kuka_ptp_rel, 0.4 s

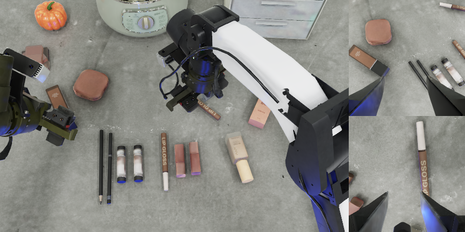R joints 32 132 119 -73 0 -8, 401 -64 63, 3 4 -100, 62 -78 -2, 37. L joints -16 73 62 -45 6 12, 315 192 178, 49 -26 -83, -49 -87 -1, 50. Camera 21 -10 703, 48 0 -88, -1 -100 0

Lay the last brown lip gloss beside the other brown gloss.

R: PTP_REL {A1 -2.15, A2 0.52, A3 0.24, A4 2.44, A5 -0.13, A6 -6.20}
R: GRIP(38.5)
L: GRIP(51.1)
